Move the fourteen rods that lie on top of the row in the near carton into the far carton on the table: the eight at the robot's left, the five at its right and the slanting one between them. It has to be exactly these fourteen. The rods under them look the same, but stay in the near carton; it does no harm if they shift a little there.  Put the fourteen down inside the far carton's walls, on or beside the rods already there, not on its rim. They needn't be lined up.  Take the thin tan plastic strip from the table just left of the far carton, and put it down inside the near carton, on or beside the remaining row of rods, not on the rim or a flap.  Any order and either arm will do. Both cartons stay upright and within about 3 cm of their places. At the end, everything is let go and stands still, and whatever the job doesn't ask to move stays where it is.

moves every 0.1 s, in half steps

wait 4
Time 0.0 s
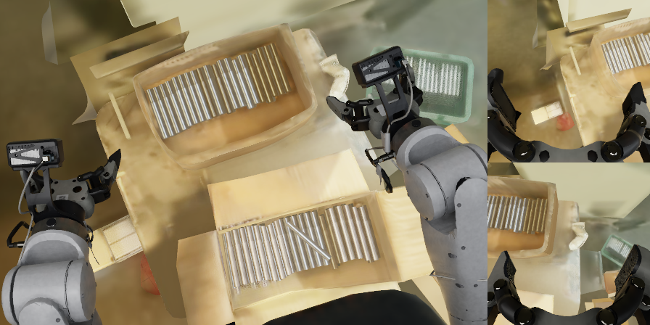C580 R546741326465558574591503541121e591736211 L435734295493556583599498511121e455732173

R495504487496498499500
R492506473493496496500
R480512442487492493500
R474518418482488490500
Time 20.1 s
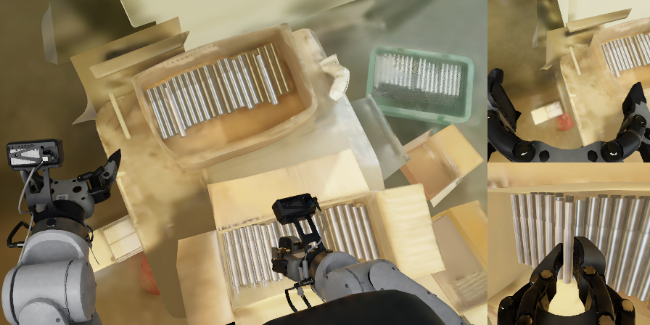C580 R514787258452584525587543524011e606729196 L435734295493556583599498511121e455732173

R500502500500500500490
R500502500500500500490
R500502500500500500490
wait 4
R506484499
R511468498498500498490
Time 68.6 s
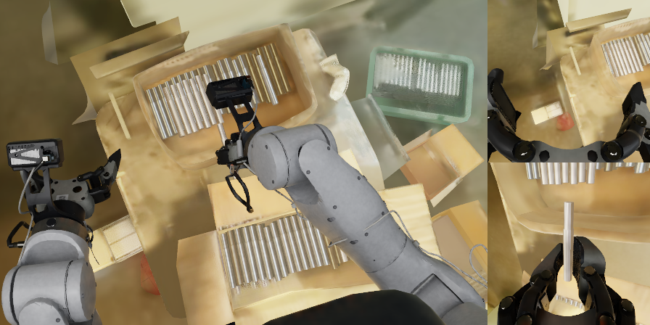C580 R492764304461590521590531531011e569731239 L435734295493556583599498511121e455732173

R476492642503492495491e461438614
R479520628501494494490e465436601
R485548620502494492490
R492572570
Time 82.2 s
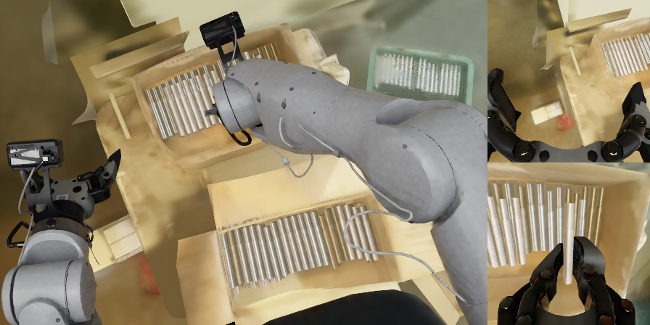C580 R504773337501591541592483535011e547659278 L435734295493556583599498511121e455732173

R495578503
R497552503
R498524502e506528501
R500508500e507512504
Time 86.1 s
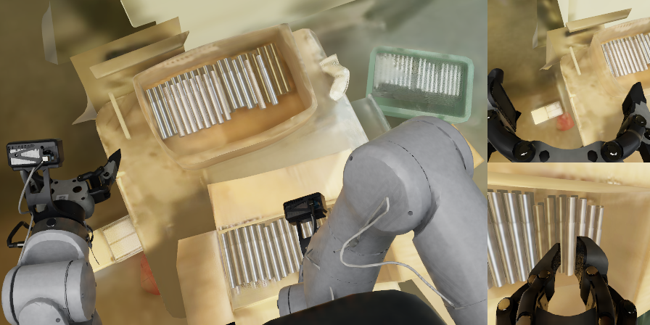C580 R545784266528584546588458524017e543664276 L435734295493556583599498511121e455732173

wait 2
R503506505
R505512507500498500500
R506512508
R507510506e522520511
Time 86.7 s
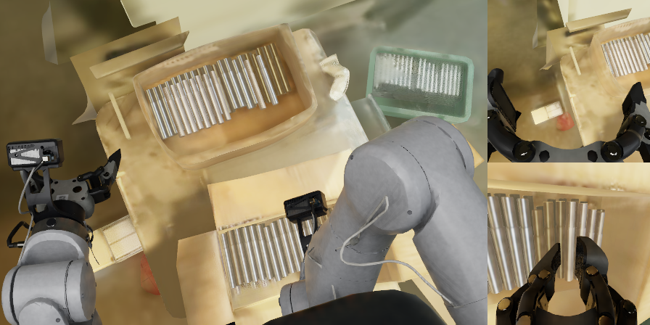C580 R546786267527584546587458525017e544665276 L435734295493556583599498511121e455732173

R503508503e524518512
R502506498
R500502498500500500484
R500502498500500500484
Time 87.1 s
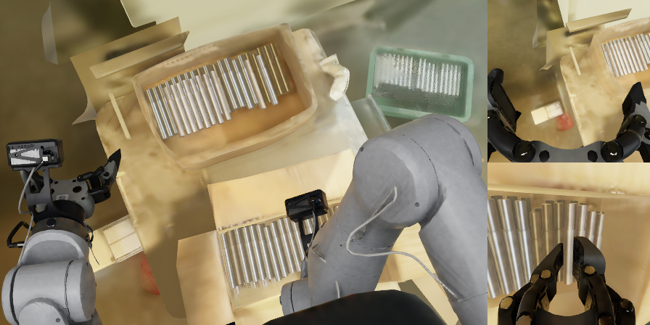C580 R546786268528584546587458524010e546666278 L435734295493556583599498511121e455732173

R500502498500500500491
R500502498500500500491
R500502498500500500491
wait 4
R497480495498500500491
R492460492496500501491
R478418487495502505491
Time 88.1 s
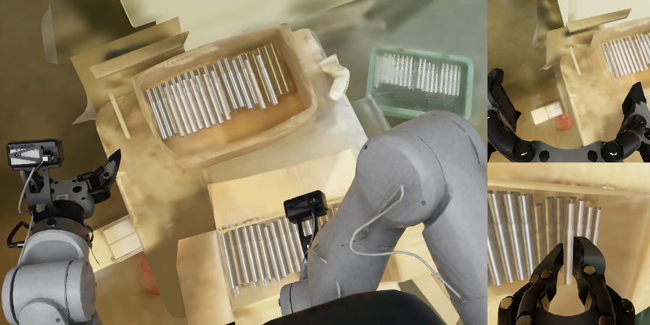C580 R545781266528585544588459525010e547661278 L435734295493556583599498511121e455732173

R473386484492504506491
R451398528494498509491
R434420573497496512491e541400491
R427456611501498515491e533434491
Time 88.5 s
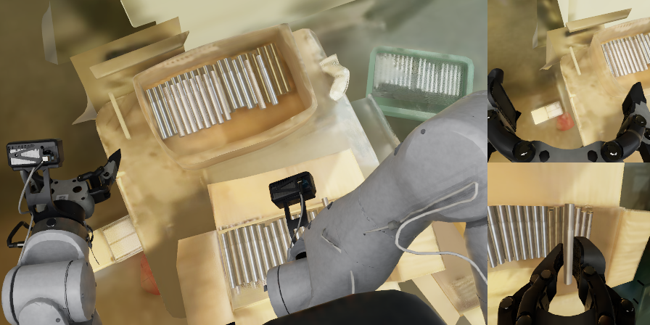C580 R535764272522589539590466529010e554644278 L435734295493556583599498511121e455732173

R427480629505496513491
R434494635504498511491
R434498628502498511491e491492494
R434498628502498511491e463486481
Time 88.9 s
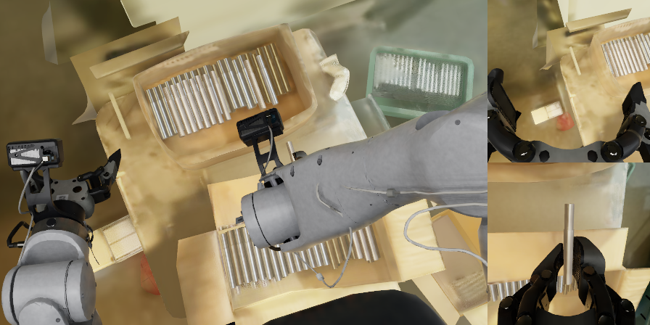C580 R520764297512591539591474531010e556642278 L435734295493556583599498511121e455732173

R432492634506494510491
R432494634504496509491
R431498630502496511491
R435524621502496509491
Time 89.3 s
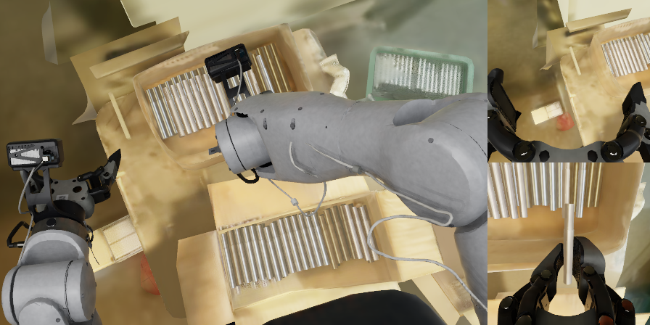C580 R506764323504591540592481535010e550647276 L435734295493556583599498511121e455732173

R443548612502498509491
R466578566
R487590532500500500491
R495576503
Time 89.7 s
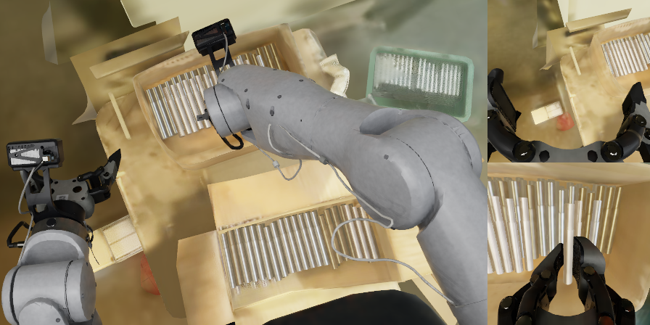C580 R500778335501591540592483536010e545664277 L435734295493556583599498511121e455732173

R498550502
R497522503e504530501
R500508502e507514504
hold
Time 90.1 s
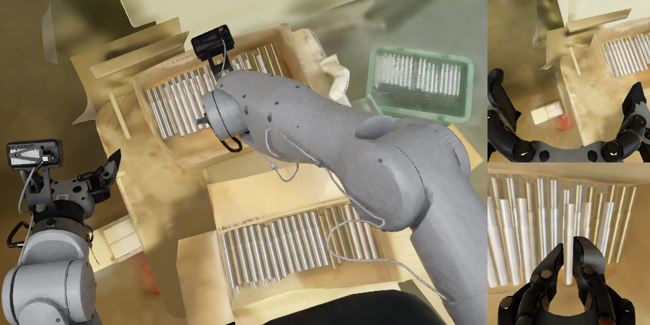C580 R500783336501592540592483536010e544670276 L435734295493556583599498511121e455732173

hold
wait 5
R500498500500500500514
R500498500500500500506
hold
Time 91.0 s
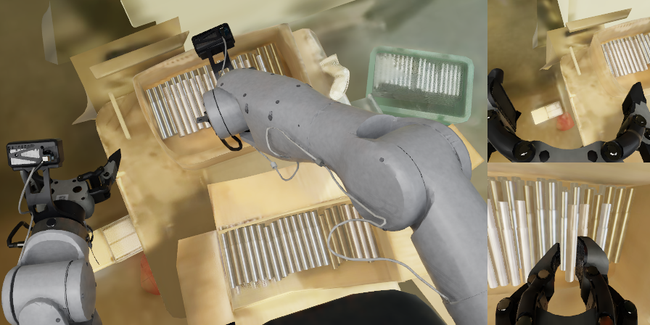C580 R500782336501591541592483536017e544670277 L435734295493556583599498511121e455732173

hold
hold
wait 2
R501478494
R503456488
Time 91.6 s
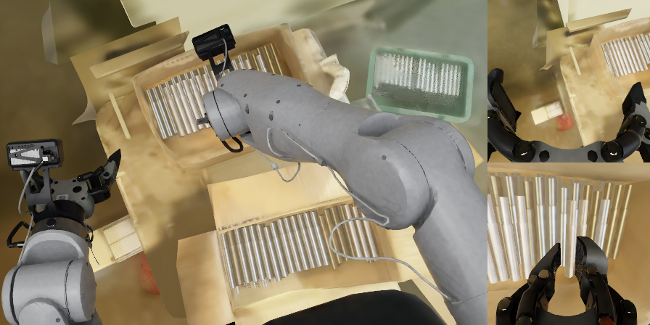C580 R500780335502592540592483536016e546666277 L435734295493556583599498511121e455732173

R514426464500502498500
R530408441
R549432413502502492500
R565466396505504489500
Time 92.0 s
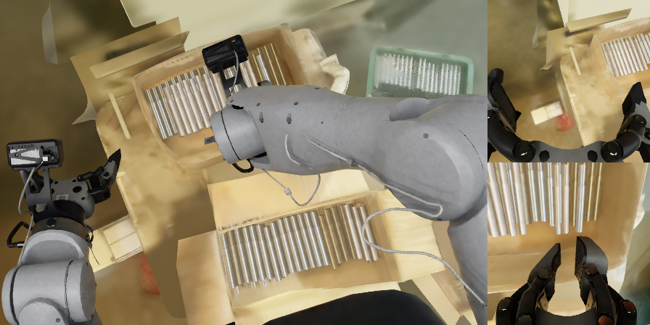C580 R508766322507590543592478533016e551649278 L435734295493556583599498511121e455732173

R571494377501502488500
R573500377501504488500
R572502381501504488500e492472488
R571506379501504488500e467468476
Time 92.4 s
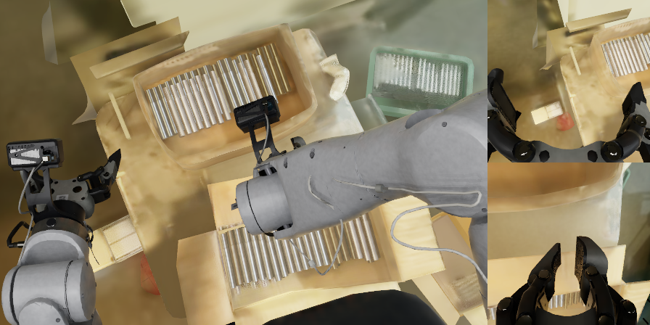C580 R523766298516589544591470528016e554644278 L435734295493556583599498511121e455732173

R575502386506502485500
R574502384504500484500
R573520386501500486500e448512478
R574536392501502488500e444538483
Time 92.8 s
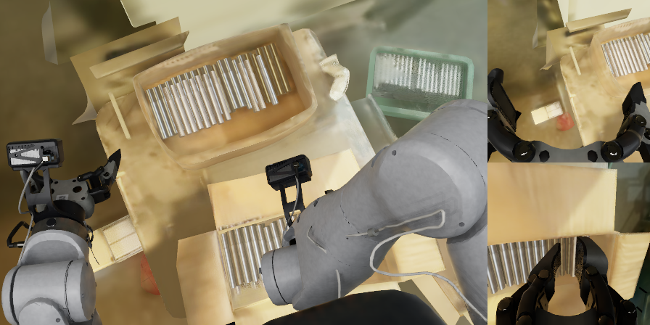C580 R538768276525585546589461523016e546645274 L435734295493556583599498511121e455732173

R571564422500500490500
R559588448499498494500
R541576473e511598523
R524554483e531578526
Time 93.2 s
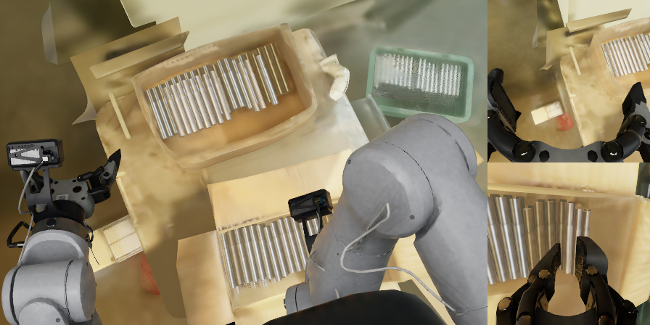C580 R548781267527584547587458524016e542660275 L435734295493556583599498511121e455732173

R513530489
R507512495
hold
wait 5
R503504505
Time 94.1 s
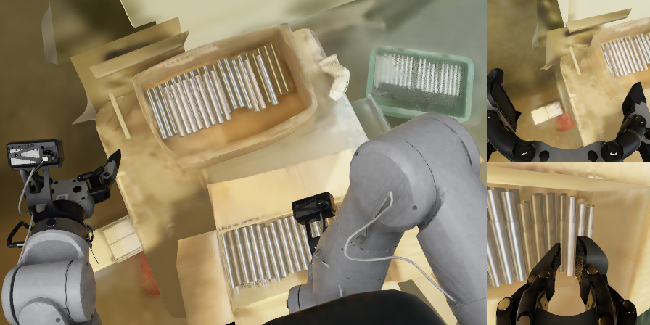C580 R549784266528584546587458524016e545664277 L435734295493556583599498511121e455732173

R504510509
R506512508
R505510505e522514511
R503506503e522512511
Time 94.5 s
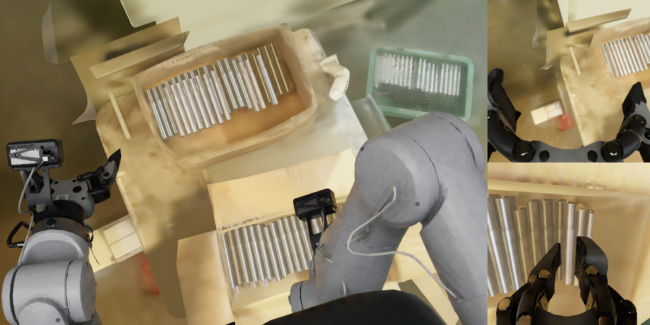C580 R550786268528584547587457524016e547666278 L435734295493556583599498511121e455732173

R500504498
R500504498498502502484
R500502498498502502484
R500500498500500500490
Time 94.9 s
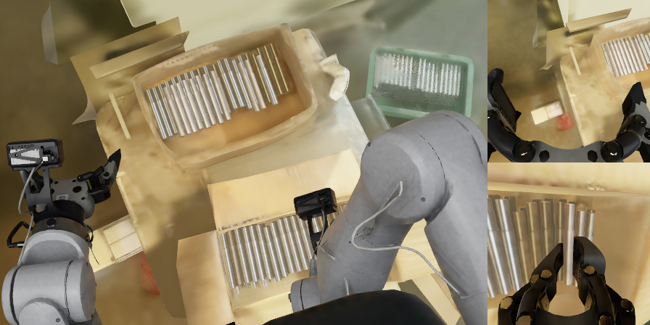C580 R550786268528584546588458524011e548667279 L435734295493556583599498511121e455732173

R500500498500500500490
R500500498500500500490
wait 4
R497484495
R494466492498500502490
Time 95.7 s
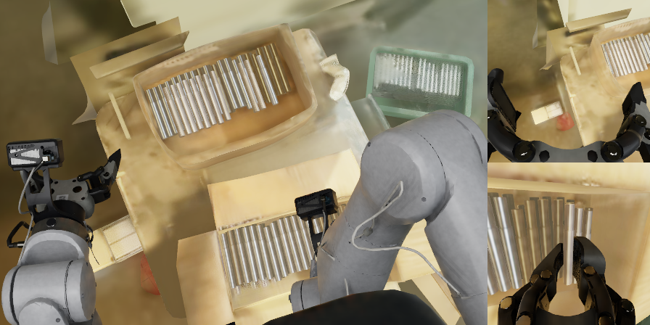C580 R550784267528584546588458524011e549664279 L435734295493556583599498511121e455732173

R480428489495500505490
R475400486493502505490
R454398514494500507490
R439410543495500511490
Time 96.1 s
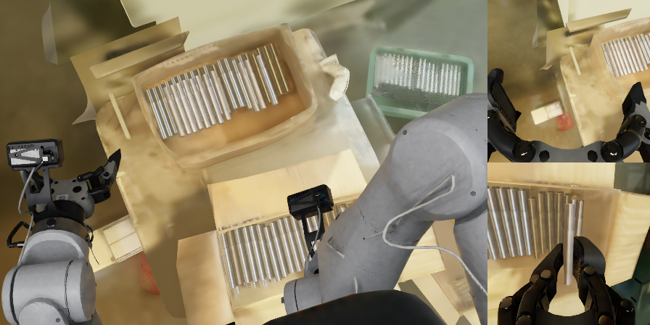C580 R544767267526588540589462526011e553649278 L435734295493556583599498511121e455732173

R427446584499498514490e522418483
R424478606501496513490e504448482
R425490622506496510490
R426496616504496509490
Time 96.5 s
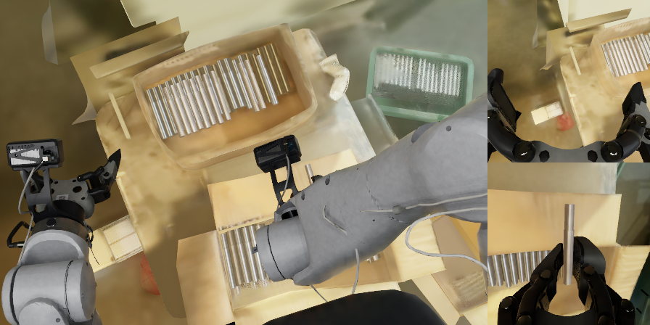C580 R528763286517590541590470530011e556640277 L435734295493556583599498511121e455732173

R428498615504498511490e478492489
R429498613502498511490e459490480
R428492619505494507490
R426494618504496509491
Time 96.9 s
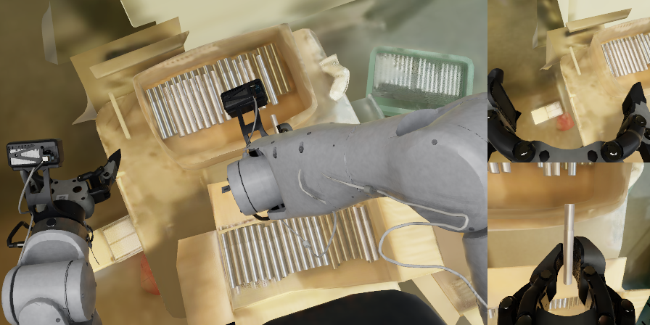C580 R514763308509591541591476533011e551641275 L435734295493556583599498511121e455732173

R425500614502496511490
R425502614502496511491
R435532602502496509491
R447560586501498506491
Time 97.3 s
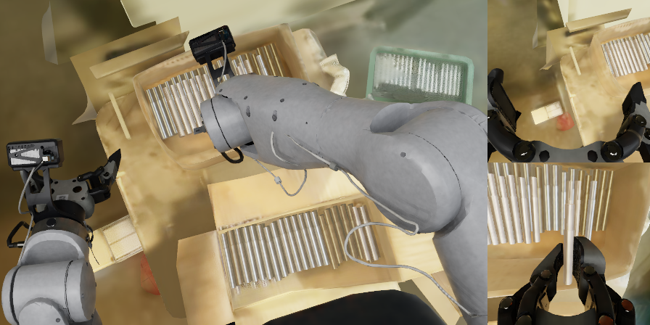C580 R500767330501591541592483536011e545652275 L435734295493556583599498511121e455732173

R473582547
R487584522
R495566503e500574500
R498544502e506554501
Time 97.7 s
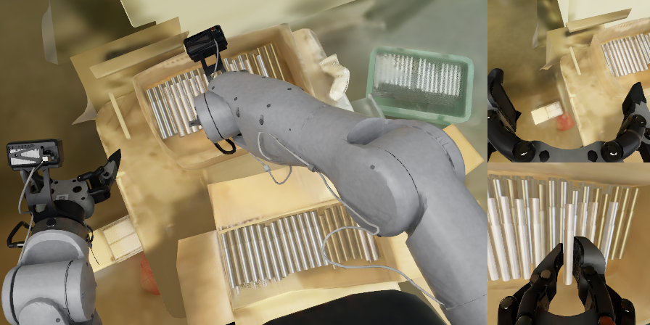C580 R497781334501591541592483536011e542668275 L435734295493556583599498511121e455732173

R500520502
R502506502
hold
R499496504
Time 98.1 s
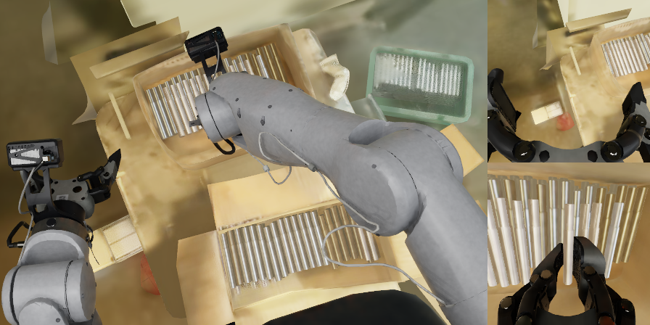C580 R497783335501592540592483536011e543671275 L435734295493556583599498511121e455732173

hold
hold
R500498502500500500514
R500498502500500500506
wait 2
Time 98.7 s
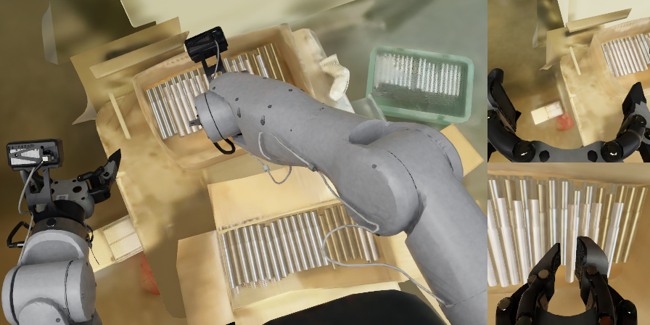C580 R497783335501592540592483536017e543671275 L435734295493556583599498511121e455732173

hold
hold
hold
R503476495
R505452489
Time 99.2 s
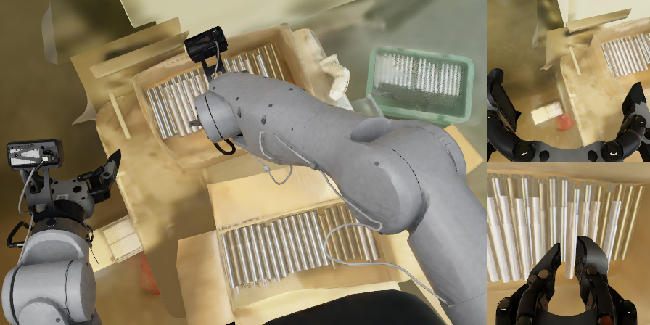C580 R497780334501592540592483536017e544667276 L435734295493556583599498511121e455732173

R521422464500502498500
R536404441501502494500
R559432411502502492500
R575466396504504491500e546432506
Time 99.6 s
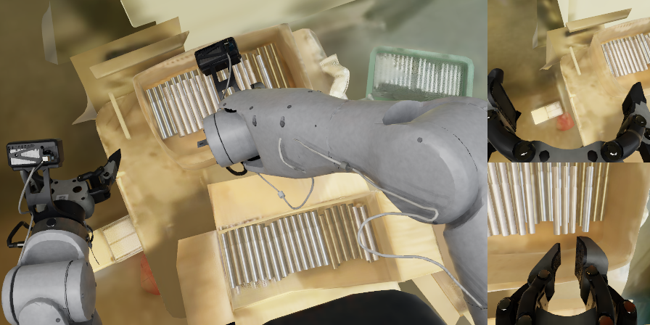C580 R506765321506590543592478533017e550649277 L435734295493556583599498511121e455732173

R587496378501504486500
R585502378501504486500
R585504380499504487500e502470490
R587504380499504487500e480466481
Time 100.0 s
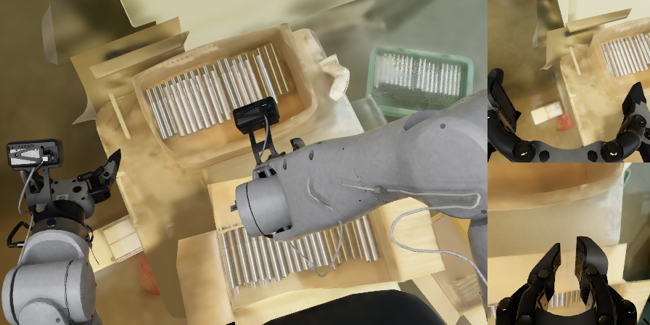C580 R523766297515589544591471528017e554643277 L435734295493556583599498511121e455732173

R590500387504502484500
R588502383504502484500
R588518385501502486500e451510481
R587532389501500486500e448536486
